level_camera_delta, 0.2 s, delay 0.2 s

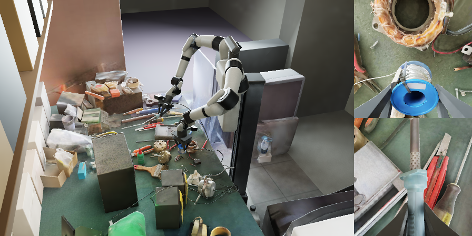R -110 1153 1731, -44 72 -54, -70 10 70, 17. L 29 1167 1408, 1 100 0, 70 0 -72, 48. Camera 1244, 0 56 83, 100 0 0

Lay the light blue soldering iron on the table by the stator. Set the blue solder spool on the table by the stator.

R546501490502480505483 L492501510500523500457
